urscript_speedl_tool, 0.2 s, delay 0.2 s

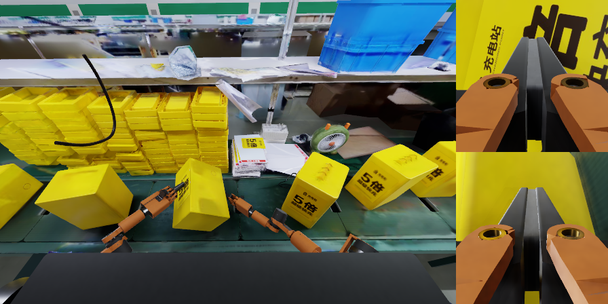R -29 829 478, -74 16 65, 17 98 -6, 0. L -239 671 438, 55 24 80, 80 12 -59, 0. Base. Camera 921, -1 70 71, 100 1 0

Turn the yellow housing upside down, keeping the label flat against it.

speedl(in_tool([-0.006, -0.010, 0.008, -0.01, 0.02, 0.00]), a=5) # right
rq_move(255) # right
speedl(in_tool([-0.028, -0.026, -0.022, 0.00, -0.02, 0.02]), a=5) # left
rq_move(255) # left
set_base([0.000, 0.000, 0.00])
